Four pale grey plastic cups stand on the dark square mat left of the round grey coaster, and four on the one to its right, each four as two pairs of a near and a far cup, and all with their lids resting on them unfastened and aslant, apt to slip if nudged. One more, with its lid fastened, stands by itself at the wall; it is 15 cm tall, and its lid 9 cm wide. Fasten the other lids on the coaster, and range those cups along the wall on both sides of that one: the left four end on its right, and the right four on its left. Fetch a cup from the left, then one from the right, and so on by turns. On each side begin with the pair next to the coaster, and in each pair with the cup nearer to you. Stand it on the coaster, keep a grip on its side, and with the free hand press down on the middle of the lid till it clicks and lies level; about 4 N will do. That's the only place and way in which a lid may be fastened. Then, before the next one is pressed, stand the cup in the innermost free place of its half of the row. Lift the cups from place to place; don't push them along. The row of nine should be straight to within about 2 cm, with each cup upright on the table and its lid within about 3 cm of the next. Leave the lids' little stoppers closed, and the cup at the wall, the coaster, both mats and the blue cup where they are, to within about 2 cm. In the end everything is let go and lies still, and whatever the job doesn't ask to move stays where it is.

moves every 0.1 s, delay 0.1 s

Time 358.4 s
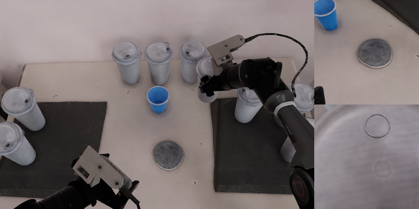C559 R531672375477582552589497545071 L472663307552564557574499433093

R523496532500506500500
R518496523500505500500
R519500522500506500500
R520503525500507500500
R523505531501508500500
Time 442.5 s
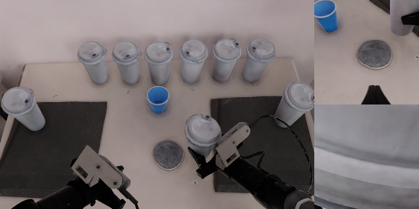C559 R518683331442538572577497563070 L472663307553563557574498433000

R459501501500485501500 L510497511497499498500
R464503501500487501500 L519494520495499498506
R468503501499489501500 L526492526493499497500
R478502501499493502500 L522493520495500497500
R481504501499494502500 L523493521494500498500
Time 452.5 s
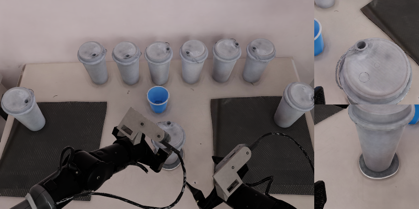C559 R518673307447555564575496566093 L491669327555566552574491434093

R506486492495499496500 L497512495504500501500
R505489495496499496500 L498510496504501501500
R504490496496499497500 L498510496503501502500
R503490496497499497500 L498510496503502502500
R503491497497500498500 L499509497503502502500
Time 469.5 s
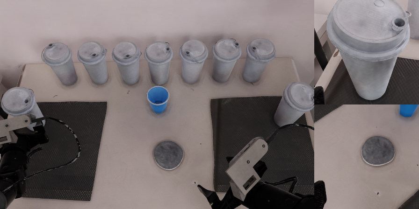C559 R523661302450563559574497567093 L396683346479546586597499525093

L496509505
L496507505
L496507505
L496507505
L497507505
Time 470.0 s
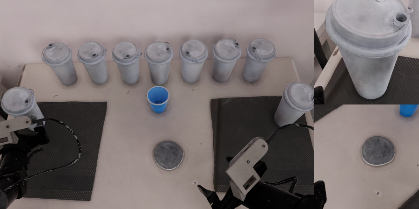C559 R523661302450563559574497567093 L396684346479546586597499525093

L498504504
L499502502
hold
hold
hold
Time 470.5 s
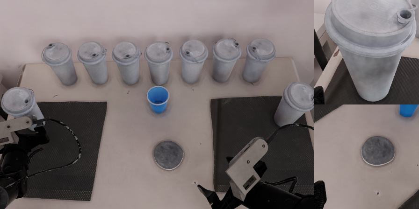C559 R523661302450563559574497567093 L395685347478545587597499524093

hold
L499503505502500500500
L497507510503500500500
L494511520505500500500
L493512526507499500500
L494506524507499500500
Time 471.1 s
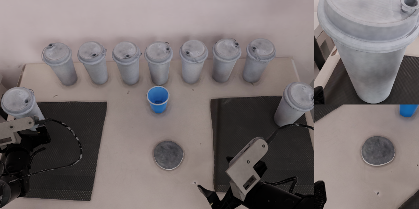C559 R523661302450563559574497567093 L394690350479544587597500524093

L494501523507499500500
L494498521506499499500
L495498520506499499500
L496497518506499499500
L496496516505499499500
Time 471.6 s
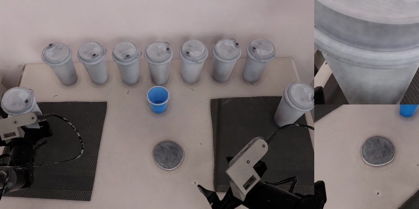C559 R523661302450563559574497567093 L392695357478540589597499524093

L497493512505499499500
L498492511505499499500
L498491511505499500500
L498491512505499500500
L498491512504499500500
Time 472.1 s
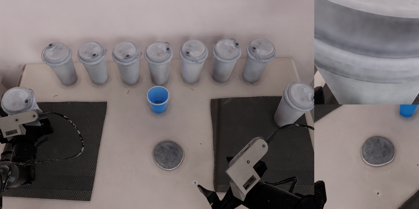C559 R523661302450563559574497567093 L391697361478538590597498524093

L498490510504499500500
L499490508504500500500
L499489506504500500500
L500488505504500500500
L500487505504500500500
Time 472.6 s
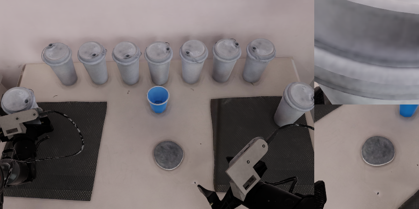C559 R523661302450563559574497567093 L390698362478538590597498525093

L500488505504500499500
L501489504503500499500
L501491503
L500493501
L501496501
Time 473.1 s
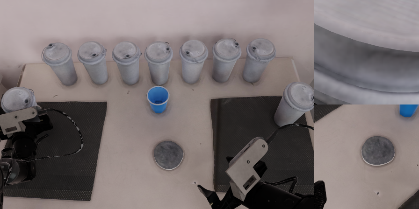C559 R523661302450563559574497567093 L390696364478536591597497525093

L501498500
hold
hold
hold
hold
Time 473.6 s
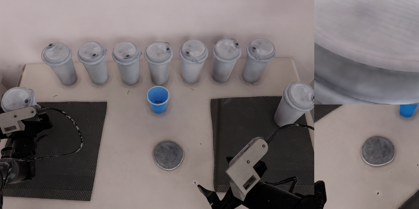C559 R523661302450563559574497567093 L390695364478535591597497525093

hold
hold
hold
R500500500500500500495 L500500500500500500495
R500500500500500500495 L500500500500500500495
R500500500500500500492 L499500500500499500492
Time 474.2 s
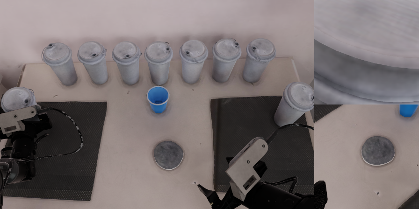C559 R523661302450563559574497567090 L390695364478535591597497525090

R500500500500500500492 L500500500500500500492
R500500500500500500492 L499500500500500500492
R500500500500500500492 L499499500500499500492
R500500500500500500492 L500500500500500500492
R500500500500500500492 L500500500500500501492
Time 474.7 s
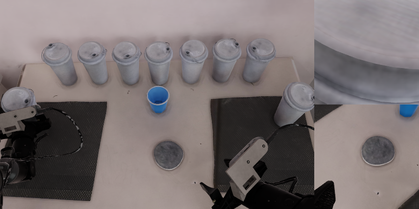C559 R523661302450563559574497567075 L390695364478536591597497525076

R500500500500500500492 L500494499500500501492
R500500500500500500492 L501489499500500501492
R500500500500500500492 L510486497500503500492
R500500500500500500492 L518486495500507500495
R500500500500500500492 L531489492500512500495
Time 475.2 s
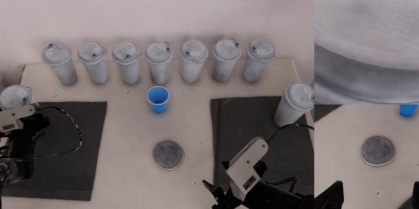C559 R523661302450563559574497567060 L391691363478535591597497524069

R500500500500500500492 L541495489499515500506
R500500500500500500492 L539499490498514500500
R500500500500500500492 L540500489498514500500
R500500500500500500492 L542500488498515500500
R500500500500500500492 L542502487498515500500
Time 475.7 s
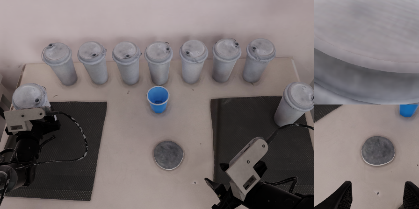C559 R523661302450563559574497567045 L405686361495534594600497506069

R500500500500500500492 L543503487498516500500
R500500500500500500492 L545503487498517500500
R500500500500500500492 L543503487499516500500
R500500500500500500492 L544502487499516499500
R500500500500500500492 L544502487499516499500
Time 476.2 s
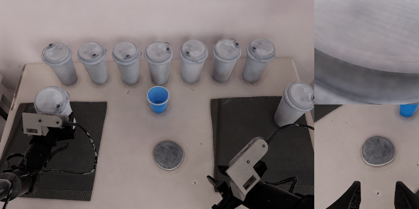C559 R523661302450563559574497567031 L422685357516535593599498484069

R500500500500500500492 L542502487499515499500
R500500500500500500492 L543503487499515499500
R500500500500500500492 L544504486499516499500
R500500500500500500492 L541504487498515499500
R500500500500500500492 L542504486498515499500
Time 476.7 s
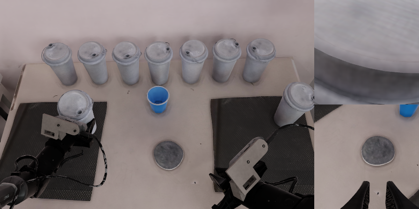C559 R523661302450563559574497567016 L439683352535534587593499463069

R500500500500500500494 L543504486498515499500
R500500500500500500495 L541504487499514499500
R500500500500500500495 L541503488499515499500
R500500500500500500495 L542502489499515499500
L539502490499514498500
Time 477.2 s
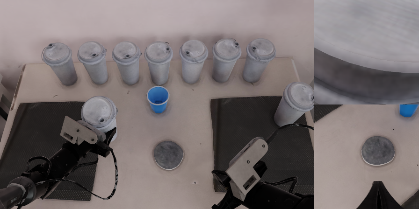C559 R523661302450563559574497567000 L456683347553535577583499444069

L539503490498514498500
L541505490498515499500
R500500500500500500506 L534507492497512499500
L535509491497512499500
L537509490497513499500
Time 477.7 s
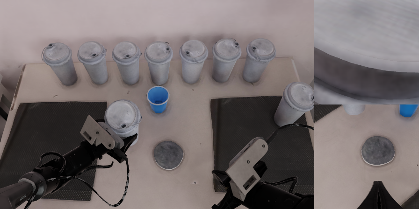C559 R523661302450563559574497567000 L472681343568534565569500428069

L528508493497509499500
R495499504498501501500 L528508493498509499500
R491498509497502502500 L530509492497510499500
R482496519494501503500 L534510492497512499500
R474493526493501503500 L534509491497512499500
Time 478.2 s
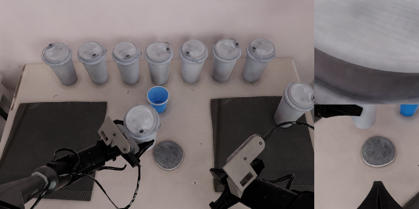C559 R522661303450565557575499566000 L485682339578534553556500417069

R479493521496500503500 L523509494497508499500
R479492521496500502500 L520509495497506499500
R478492523496499502500 L521511495497506499500
R474492526495499502500 L522513495497507499500
R475494525495499502500 L520516495497506499500
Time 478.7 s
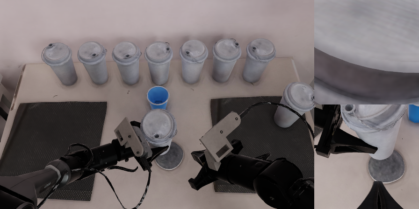C559 R511660314449569551575506566000 L495684336584534541544500410069

R478495522495499501500 L513518497497504499500
R480495520495499501500 L508519499
R482496517495499501500 L504517500
R485497514496500501500 L502514501
R491496507 L501510502
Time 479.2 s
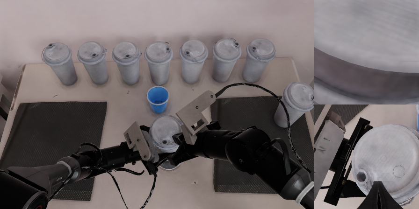C559 R501661325449573545574511566000 L500689334587535535538499407069

R493495505498500502500 L500507502
R494494504498500502500 L500505502
R494493504498500503500 L500505502
R496493503498500502500 L500505502
R497492502 L500505502
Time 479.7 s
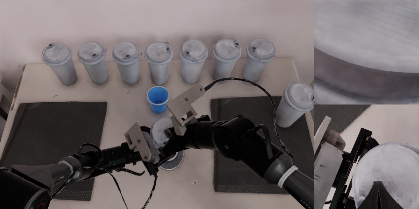C559 R497663329449575542574514565000 L500690335587535535538499407069

R497492501499501502500 L499503501
R499491499 L499502500
R499490499499501503500
R499490500499501503500 L500502499
R500489499499501503500 L500502499
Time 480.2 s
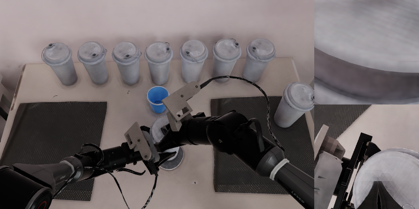C559 R495664331449576541575515564000 L500691335587534536540498408069

R501489496499501503500 L500501499
R503488495 L499501499
R503488495
R503488495
R503488495
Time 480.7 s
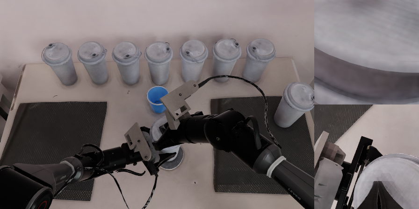C559 R494664332449576540575516564000 L500691335587534536540497408069

R503488496
R503490497
R502493498
R501497499
hold
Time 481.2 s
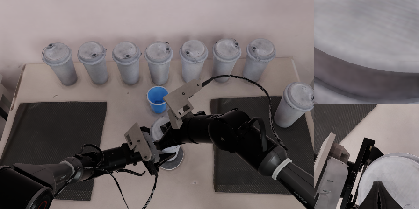C559 R495661331448575541575518563000 L500691335587534536540497408069

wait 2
R500505501 L501502500
R500509503 L501505500
R500514503 L500507500
R500519503 L500508500
R499520503 L500506501
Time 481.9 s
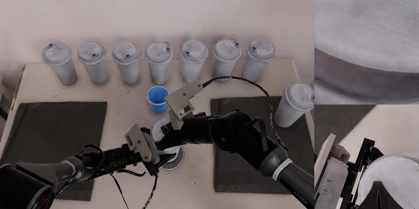C559 R495663331447575541575519563000 L500693335587535536539497408069

R499520503 L500504501
R499520502 L500502500
R499520502500501499500
R499519502
R499520502
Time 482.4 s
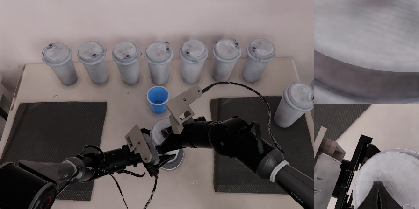C559 R495667331447573542576519563000 L500694335587535536539497408069

R500519500
R500519499499499497500
R501519498498498496500
R501518498498498496500
R500516498498498496500
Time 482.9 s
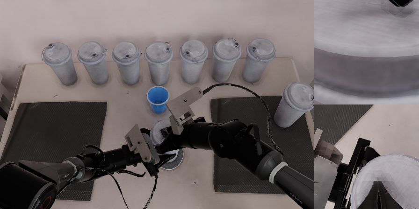C559 R495668332446572544576519562000 L500694335587534536540497408069

R500515498498499497500
R501514498498499497500
R501514498498499497500
R501504497498499497500
R501495497498499497500
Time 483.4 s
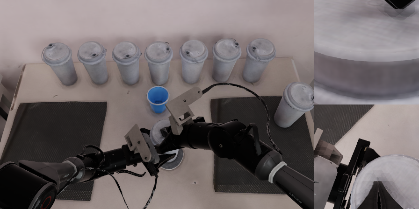C559 R495668332446572544576518563000 L500694335586534537540496409069

R501491497497499498500
R502487498498499498500
R501486498
R501483499
R501481501
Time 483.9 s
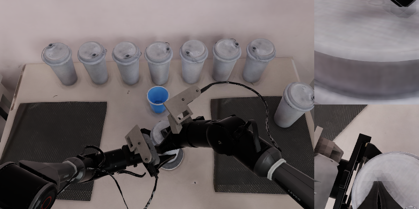C559 R495668331448575540576518563000 L500694335587534536539498408069

R500478502
R499475503502501502500
R499474503503501503500
R499476503503501503500
R499479502503501503500
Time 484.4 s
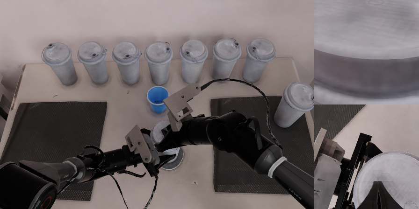C559 R495666331449577539576518563000 L500694335587534536539497408069

R499480503503501503500
R499481503503501503500
R499482503504501503500
R499482503504501503500
R499485502503501503500
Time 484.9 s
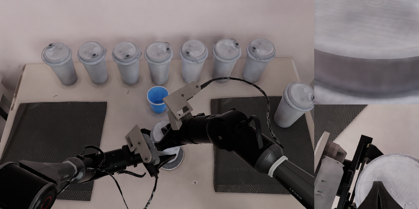C559 R495665332449577539576518563000 L500694335587534536539497408069

R499487501503501502500
R500491500
R500495500
R499498500
hold
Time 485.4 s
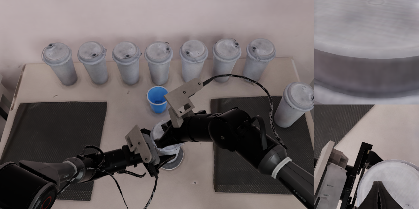C559 R495662332449575542576518562000 L500694335587534536539497408069

hold
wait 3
R500500500500500500540 L500500501500500500525
R500500500500500500540 L500500501500500500525
R500500500500500500540 L500500501501500500515
R500500500500500500540
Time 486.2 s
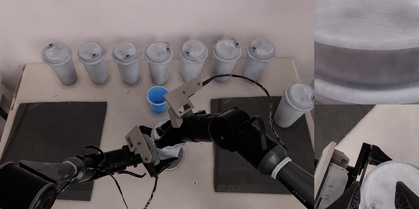C559 R495662332448575541576518563039 L500694334587534536539497408092

R500500500500500500540 L494497498
R500500500500500500531 L488494495
R500500500500500500515 L477489488500499501500
L468482484
L473483486
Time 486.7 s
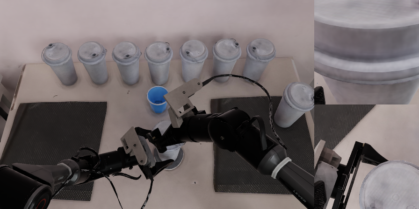C559 R495662332448575541576518563093 L496693332586536536540497408093

L476484483499496502500
L478482479497492504500
L479481474495487507500
L481483472493483509500
R504501498502499499500 L487485469492481508500
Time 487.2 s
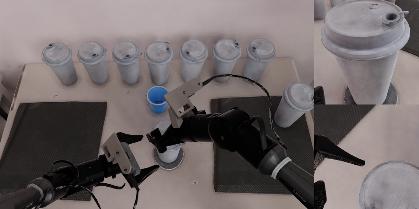C559 R495662332448575541576518563093 L486683324581540543547500412093

R507501495504498498500 L489486469492479507500
R515505489507498496500 L488487472492480506500
R522510484509499495500 L485488475492482506500
R522515482509500495500 L482489481492487506500
R519519484508501495500 L482489484492492507500
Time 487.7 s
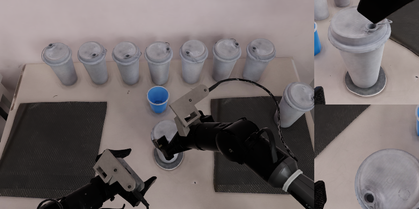C559 R500662328450573546576511565093 L481674313565549559568499426093

R515521487506501496500 L484486490493495507500
R513520491505500497500 L486486493495497507500
R508515495504500498500 L491493496497500506500
R506513497503499497500 L493495497497501506500
R506512497503499497500 L493495499497500505500
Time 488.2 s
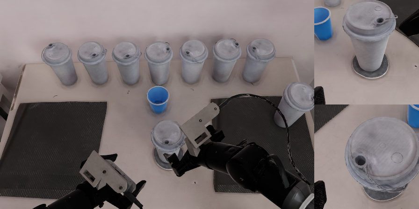C559 R505668322453571552576503565093 L475667308558556559573497431093

R506512497503499497500 L493495500498499505500
R505512498502499497500 L494496501498499505500
R504511499502499497500 L494497502498499505500
R504510499502498497500 L494498502499499505500
R503509499502499498500 L495500503499500504500
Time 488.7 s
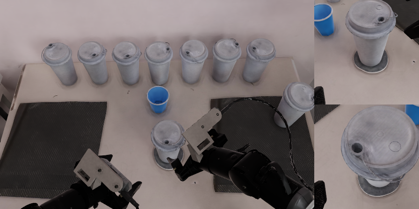C559 R507670321454571554576499565093 L473664306556559558574497432093

R502507500 L496500503499500504500
R501507501 L496499503499500505500
R501506501 L497500503499500504500
R500506501 L498502504499499504500
R500507501 L499503505500500504500
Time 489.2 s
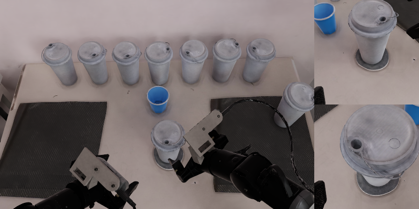C559 R508670321454570555575498566093 L472662306555561557574497433093

R500506501 L500504505500500503500
R500505501 L500504505500500504500
R500504500 L500504504500500504500
R500504500 L500504504500500503500
R500503500 L500505503
